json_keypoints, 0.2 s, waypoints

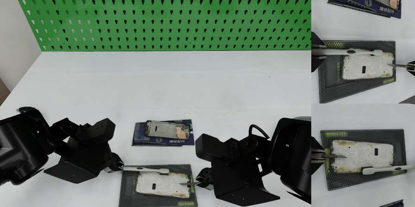R 350 -110 51, 6 47 -88, 99 -12 0, 9. L 401 132 44, -4 -62 -79, -100 5 2, 10. Camera 131 26 580, 70 -2 -71, -2 -100 1
{"right": {"points": [342.2, -166.4, 156.3, 335.1, -108.2, 50.6, 363.9, -111.8, 50.6]}, "left": {"points": [406.8, 205.9, 137.9, 386.5, 132.6, 43.8, 416.3, 131.2, 43.2]}}

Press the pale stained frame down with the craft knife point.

{"right": {"points": [342.3, -166.3, 156.1, 339.5, -108.7, 50.4, 359.3, -111.1, 50.5]}, "left": {"points": [408.1, 206.3, 140.9, 391.6, 132.8, 46.8, 414.5, 131.7, 46.4]}}
